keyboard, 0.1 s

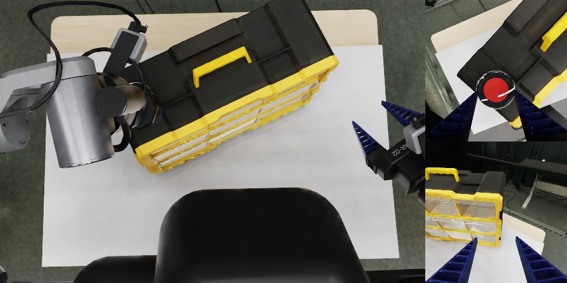R 273 893 193, -52 41 75, 82 0 57, 62. L -133 864 211, 11 94 31, 94 0 -33, 59. Camera 1208, 0 99 16, 100 0 0

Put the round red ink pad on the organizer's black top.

L> f3 x20
